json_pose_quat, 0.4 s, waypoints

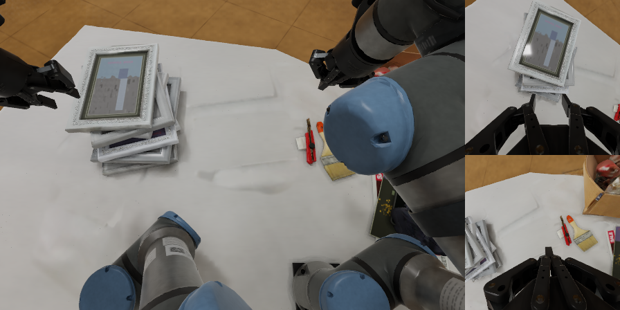R 432 -198 367, 34 6 -94, -29 -94 -17, 0. L 388 372 362, 35 -5 -93, 37 -91 19, 51. Camera 79 -5 754, 42 1 -91, 2 -100 0
{"right": {"position": [0.432, -0.198, 0.367], "rotation": [0.061, -0.971, 0.159, -0.167], "gripper": 0.000}, "left": {"position": [0.388, 0.372, 0.362], "rotation": [0.061, 0.962, 0.205, 0.170], "gripper": 0.051}}

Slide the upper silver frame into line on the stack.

{"right": {"position": [0.443, -0.177, 0.357], "rotation": [0.071, -0.968, 0.190, -0.149]}, "left": {"position": [0.390, 0.382, 0.352], "rotation": [0.070, 0.956, 0.238, 0.154], "gripper": 0.050}}
